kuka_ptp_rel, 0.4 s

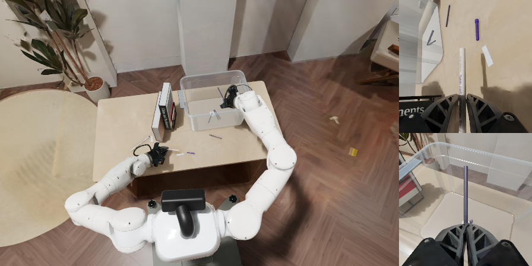R joints 5 -46 -10 -62 86 39 15, 675 -226 270, 62 34 -71, 48 -88 0, 4. L joints 48 -30 -15 -97 11 0 -12, 484 126 63, 58 -56 -59, -63 15 -77, 9. Camera -114 -45 1360, 47 -2 -88, -6 -100 0

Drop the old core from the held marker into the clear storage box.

R: PTP_REL {A1 -0.63, A2 -5.43, A3 -0.24, A4 8.64, A5 -0.64, A6 -0.38, A7 2.61}
R: GRIP(0.0)
L: GRIP(0.0)
